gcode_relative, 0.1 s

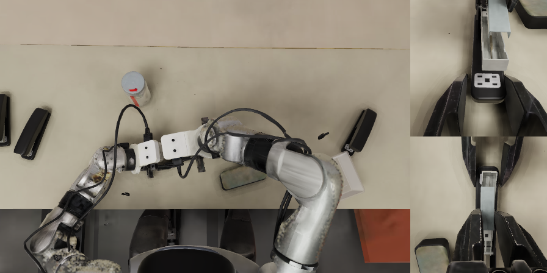R 250 -2 64, -8 30 -95, 98 21 -1, 12. L 245 37 8, 17 -89 -43, -98 -19 0, 29. Camera 153 -2 855, 16 -3 -99, 3 -100 3

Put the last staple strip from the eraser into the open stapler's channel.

T1 G91 G1 X0.0 Y0.0 Z0.0 A0.0 B0.0 C0.0 S7.2
T2 G91 G1 X0.0 Y0.0 Z0.0 A0.0 B0.0 C0.0 S0.0
